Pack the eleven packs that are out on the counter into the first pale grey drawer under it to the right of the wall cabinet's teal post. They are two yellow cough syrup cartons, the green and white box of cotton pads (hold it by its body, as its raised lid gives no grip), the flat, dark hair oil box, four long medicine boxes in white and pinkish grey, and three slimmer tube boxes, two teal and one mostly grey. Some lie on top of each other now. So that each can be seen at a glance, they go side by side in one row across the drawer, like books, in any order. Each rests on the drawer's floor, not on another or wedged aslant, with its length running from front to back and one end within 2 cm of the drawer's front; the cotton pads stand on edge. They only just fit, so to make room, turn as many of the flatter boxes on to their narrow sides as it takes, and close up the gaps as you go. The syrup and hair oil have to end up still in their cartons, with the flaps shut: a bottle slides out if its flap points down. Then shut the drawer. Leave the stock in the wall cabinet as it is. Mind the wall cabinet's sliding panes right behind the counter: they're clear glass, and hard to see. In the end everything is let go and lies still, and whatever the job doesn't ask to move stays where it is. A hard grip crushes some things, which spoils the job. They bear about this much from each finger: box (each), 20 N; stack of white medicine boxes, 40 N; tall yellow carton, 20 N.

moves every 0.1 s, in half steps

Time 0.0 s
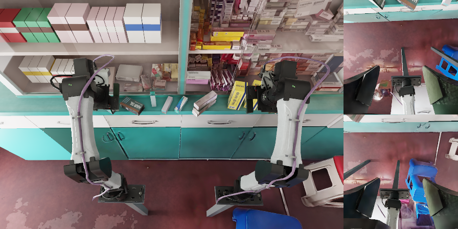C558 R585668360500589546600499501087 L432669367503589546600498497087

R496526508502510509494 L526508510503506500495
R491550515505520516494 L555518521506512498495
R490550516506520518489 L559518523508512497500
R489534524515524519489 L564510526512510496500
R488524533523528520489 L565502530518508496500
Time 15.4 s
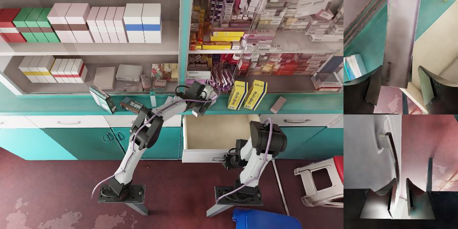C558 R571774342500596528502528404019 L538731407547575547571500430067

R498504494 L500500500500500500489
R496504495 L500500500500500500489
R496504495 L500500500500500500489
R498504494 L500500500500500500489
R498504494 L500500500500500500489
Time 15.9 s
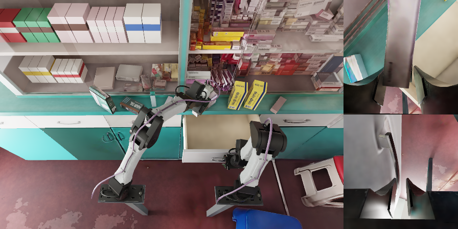C558 R571774342500596528502528404019 L538731407547575547571500430048

R498504494 L500500500500502500489
R498504494 L500500500500502500489
R498504494 L500500500500502500489
R498504494 L500500500500500500494
R498504494 L498500501500500500494
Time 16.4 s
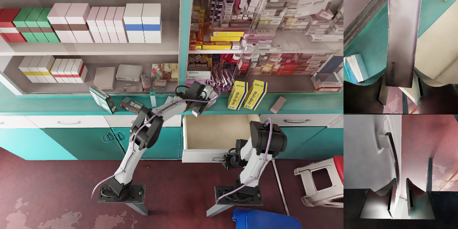C558 R571774342500596528502528404019 L538731407547575547571500430041

R498476481 L499482496500500500494
R498450468 L499464488500500500504
R498428458 L496448482
R500422462 L495432478
R506416498510502500500 L486412470502496496500
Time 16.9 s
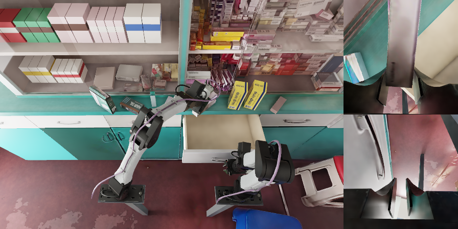C558 R570764331499598521504521402018 L538730406546576546571500430041

R509410511516502500500 L476392463502492493500
R502402529521498504500 L469368451504484492500
R499390554529496508500 L468350449507476489500
R495382588546490512500 L480352449510470490500
R493378610558488513500 L492366448511468491500
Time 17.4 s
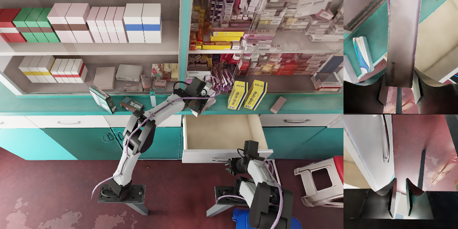C558 R569751328496597525506525403018 L534717400541577548577499436041

R490384620565486515500 L500390449508466494500
R494404609559488510500 L498416466508474494500
R497400619564490510500 L500412474509474493500
R504412612558492505500 L494412489511478491500
R505394629571492505500 L499402493513478490500
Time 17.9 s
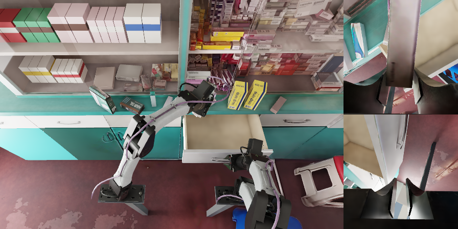C558 R565743333482591536509538408018 L536710391532579552585501447041

R510402622565494502500 L499412498514482489500
R516408617562498497500 L499426496513488490500
R516392630571494500500 L501432489512486493500
R518396626569496497500 L499434493511488491500
R520400622565498495500 L500434497513490490500
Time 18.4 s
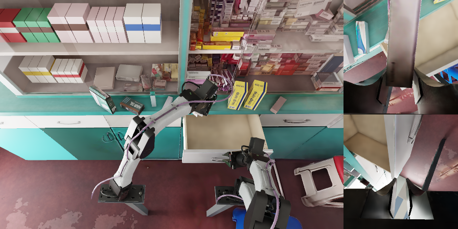C558 R563739337476586544509547412018 L537706390528578555588501453041

R521410611558500493500 L498442501511494491500
R517392624570496498500 L498440501511492491500
R517394622569496497500 L500440500511492491500
R519398618565498495500 L501442502513492490500
R516384627573496499500 L504446499511492491500
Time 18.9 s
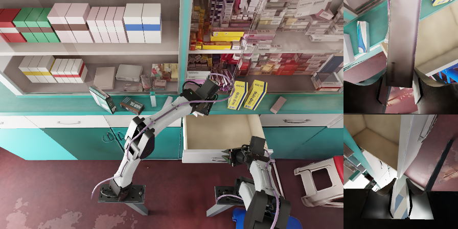C558 R562736341472582551509555417018 L537704389527578556589501455041

R517388622569496497500 L502448499509492493500
R518392613566498496500 L501448502509494493500
R522400602559500494500 L501456504509494493500
R516382617570496498500 L501462502509494495500
R516386614567498498500 L500464500509494495500
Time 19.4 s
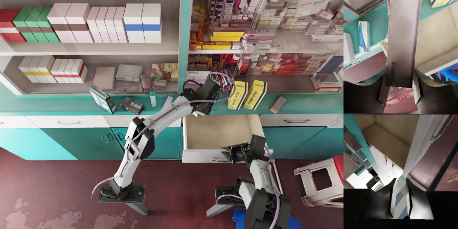C558 R561733345468576557510563423018 L537702389527577557590501456041

R519390608564498498500 L501464502509496493500
R515374618572496501500 L504464502508494494500
R515376613568498499500 L501464504508494494500
R517382606564498498500 L501466504508494494500
R519390595560500496500 L501472504509496495500
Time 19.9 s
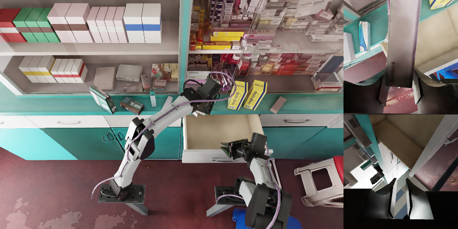C558 R561730349465569563510570429018 L538700389527577558590501457041

R519392589558502495500 L501474504509496495500
R515374606568498499500 L501474504508496497500
R515378603566498499500 L501476504506496495500
R515388593560498498500 L501476504506498495500
R509382595567494501500 L500478503506498495500
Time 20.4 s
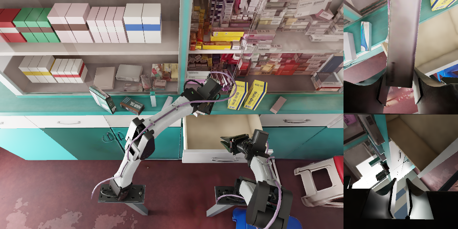C558 R561725355462561570508577437018 L537700389525576559591502458041

R508392588561496500500 L501478502505500493500
R505376600572492501500 L501480502503500495500
R505380587567494498500 L503480500503500495500
R501366598575490502500 L503480500503500495500
R501372586568492499500 L503482500503500495500
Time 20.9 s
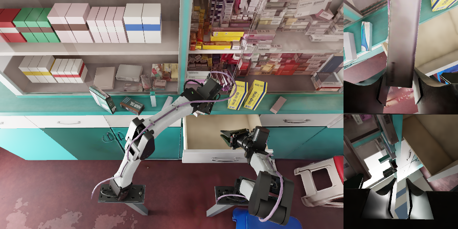C558 R561721362458549576504585447018 L537699389525576560591502459041

R503382574564494498500 L503482500503502495500
R495370581571490500500 L503488500
R488358594581486502500
R489368583572488501500 L502508499
R492370567569490497500 L500514500
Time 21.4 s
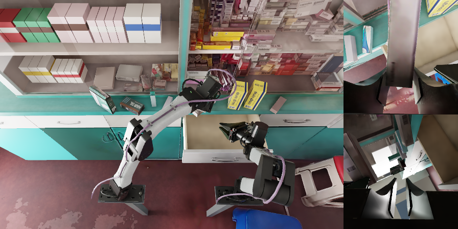C558 R560716370453537580501591459018 L538695389528573562591500459041

R489358573574490497500 L499516498
R480360582574488500500 L499514498
R483374572566490499500 L499514498
R482372565568492499500 L500508500
R487374551564494498500 L502508499
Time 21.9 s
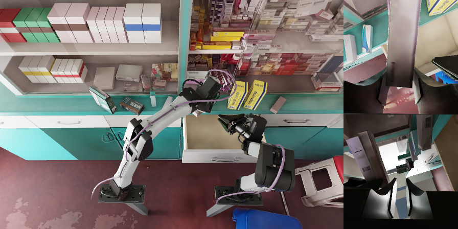C558 R557710379449524583500596472018 L538696389528574561591500459041

R482384555560492498500 L502508499
R481392553554492498500 L502508499
R481396553553492496500 L500508500
R482402545552494497500 L500508500
R484404541549496497500 L500508500
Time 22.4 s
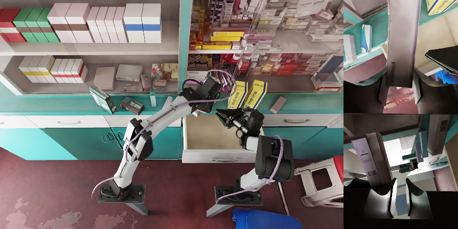C558 R554707385446518582500598478018 L538696389528574561591500459041

R485406540547496498500 L500506500
R488406540547496498500 L500506500
R488408540547498498500 L500506500
R489410537547498498500 L498506501
R491412530546498497500 L498506501
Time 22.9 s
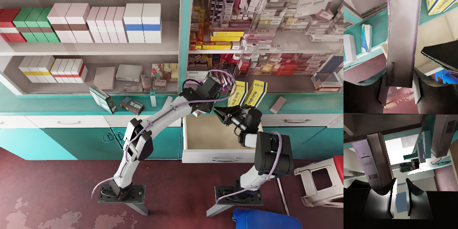C558 R552707388443517581500598479018 L538696389528574561591500459041

R494412528544500498500 L501504502
R497412525544500498500
R496412524544500498500
R496412524544500498500
R496414524544500498500
R498418520543500497500
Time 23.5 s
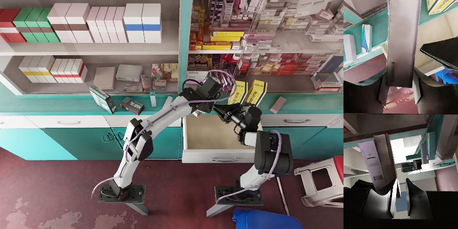C558 R552703389443513581499599484018 L538697389528574561591500458041

R501432514538502496500
R502444509533502497500
R501454504528502496500
R501460504525502496500
R502468503520502497500
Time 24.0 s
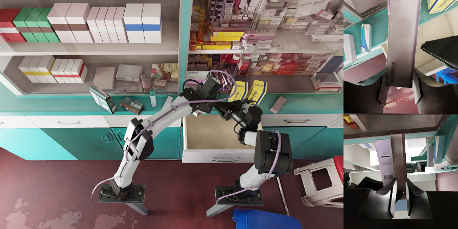C558 R552699391443506582500600493018 L538698389527575561591501458041

R501474502516500498500 L500496500
R501480502513500497500 L498494501
R500488500507500499500 L499496498
R500494500
hold
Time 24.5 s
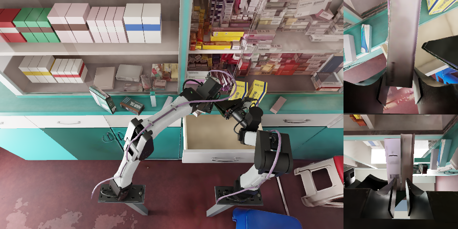C558 R552696391443501582501600499018 L538697389528574561591500458041

hold
hold
hold
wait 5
R500504500499500498540 L500498497
R500504500499500498540 L503498495
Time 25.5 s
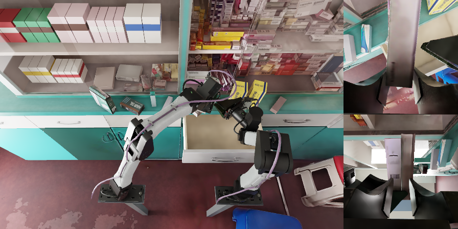C558 R552696391443501582500600499044 L538697389528574561591500458041

R499498498500500500540 L507498492
R498494497501498502530 L507498489500502500500
R498494497500498500524 L509498488
R498494497500498500510 L510498487
R498494497 L514498482500504500500
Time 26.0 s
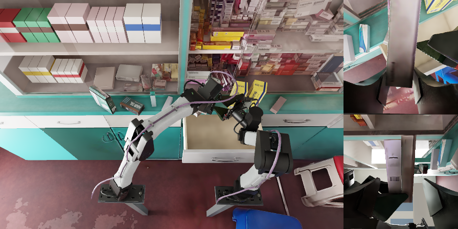C558 R552695391443501582500600499086 L539697388528574560590500457041

R498494497 L518498478500506500500
R498496497 L515498480
R498496497 L514498482
R498496497 L512498483500504500500
R499496498 L510498484
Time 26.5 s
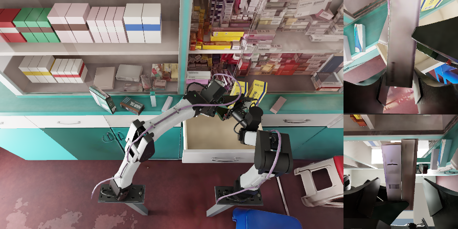C558 R552696391443501582500600499086 L543697384531574559589500454041

R499496498 L512498483
R499494498 L512498483500504500500
R498494497 L512498486
R498494497 L505498491
R499496498 L503498495
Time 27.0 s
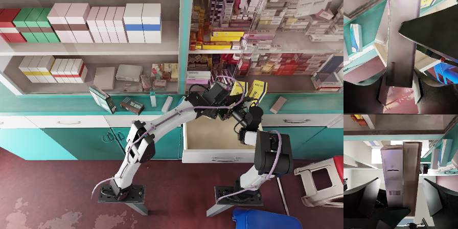C558 R552695391443501582500600499086 L545697382532574559588500452041

hold
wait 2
R500502500500500500494
R500502500500500500494
R500502500500500500489
R500502500500500500489
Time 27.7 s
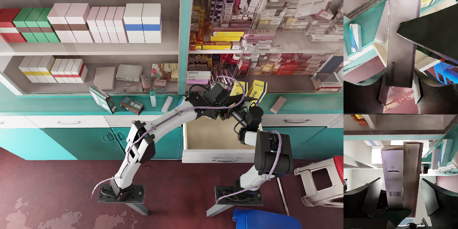C558 R552695391443501582500600499079 L545697381532574559587500452041

R500502500500500500489
R500502500500500500489
R500502500500500500489
R500502500500500500489
R500502500500500500489
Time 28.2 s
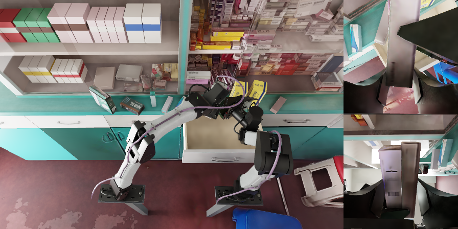C558 R552695391443501582500600499059 L545697381532574559587500451041

R500500500500500500489 L497504500
R500500500500500500489 L497504500
R499500498501500502489 L497506500
R500500500501500502494 L497504500
R500500500501500502494 L497506500
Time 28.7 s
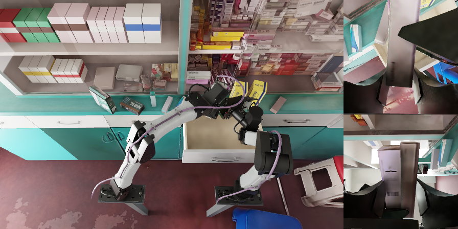C558 R552695391443501582500600499055 L545696381532574559587500452041

R500500500501500502494 L497506500
R499500498501500502504 L497504500
L497506500
L497506500
L497504500
L497504500
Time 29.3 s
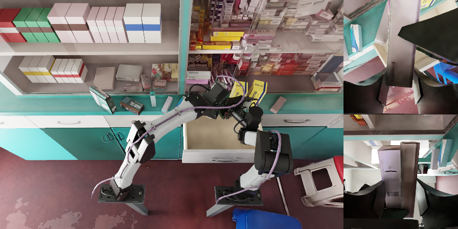C558 R552695391443501582500600499055 L545697381532574559588500452041

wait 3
R500496500
R500494500
R500494500
R500494500
R500494500
R500496500
R500496500
R500496500
R500496500
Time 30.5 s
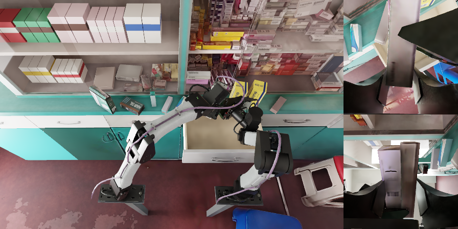C558 R552695391443501582500600499055 L545697381532574559588501452041

hold
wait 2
L500502500500500500533
L500502500500502500533
L502498499500502500523
R501506502 L504490502
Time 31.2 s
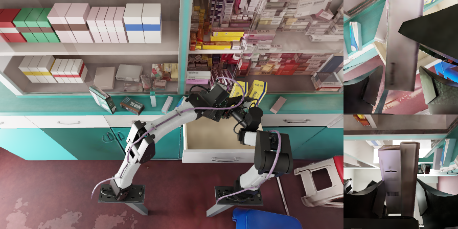C558 R551694391443499582498600500055 L544699381531575558588501452073

R501508502 L507488502
R501508502 L505488503
R501508502 L504488502
R501508502 L493476478
R501508502 L478466453
R501508502 L475468456
R501506502 L468460444
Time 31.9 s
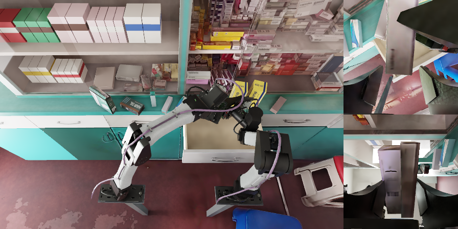C558 R551694391443499582499600501055 L543694376533574558587501450073

R501504502 L460464440
R518528496494498487500 L435488447506490501500
R535550493493494472500 L417502459510486500500
R543562489493492465500 L411516491519482495500
R548560490493490462500 L422520521527480489500
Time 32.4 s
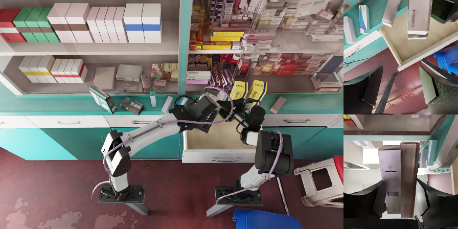C558 R556702390443510582511599495055 L528694366530573561588504452073

R540552489494486464500 L433522541530480486500
R534550486496484465500 L436524558532478485500
R535552483494484467500 L437522565534480486500
R536556481494486467500 L438520564536482484500
R526540485494488477500 L460504549528488488500
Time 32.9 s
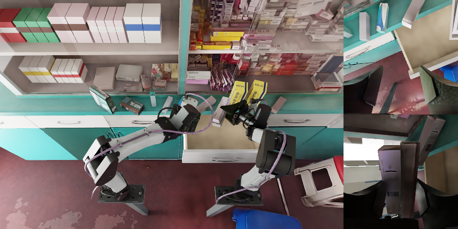C558 R563711389443525578531595493055 L515703371526564573592506462073

R526542485494488477500 L460500549531488488500
R528546483493486478500 L457504552533488487500
R536554484492486473500 L435520554533484490500
R526544487492488483500 L452508546527486492500
R526554485489488483500 L456502548530488489500
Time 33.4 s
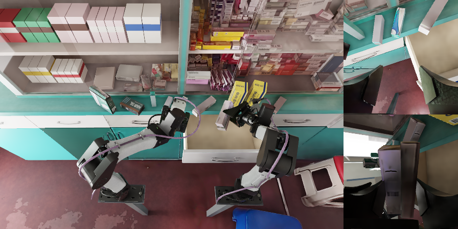C558 R569717387445536575548587494055 L504710378522554582595507470073

R528562483487488480500 L453504550533488487500
R539566485487490474500 L434518552534484488500
R531552488488494481500 L451508541527488492500
R532556485488494481500 L458502543530490489500
R534560486488492479500 L454508549533490490500
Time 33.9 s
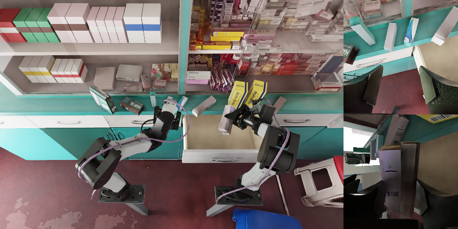C558 R573726385448548571562578494055 L494713385518538591597506478073

R543568487487492474500 L434532552531486491500
R534554488488496481500 L454530539522490495500
R533556487487494480500 L460524539523494494500
R536560487487494480500 L461516544528494490500
R543568489486494476500 L440532550529490492500
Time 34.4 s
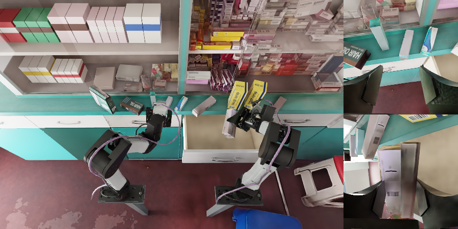C558 R580735385454558567575566494055 L482720393509526596599505489073

R533556487486496483500 L455530533522494495500
R537564486485494478500 L466516537523498494500
R545574490485492471500 L470504546527498492500
R543568489487494474500 L471508541522498493500
R547576486485494471500 L475510543519498495500
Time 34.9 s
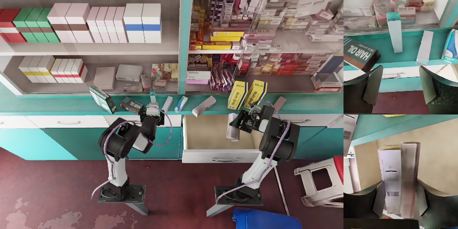C558 R586744384463569562586551495055 L473727400503519598600505496073

R552580485485494468500 L488492550521500494500
R546570487486496473500 L495488545519502495500
R550576486486494470500 L495494539515502496500
R557578491488494466500 L498498532510502497500
R550568496489494470500 L500502526507502499500
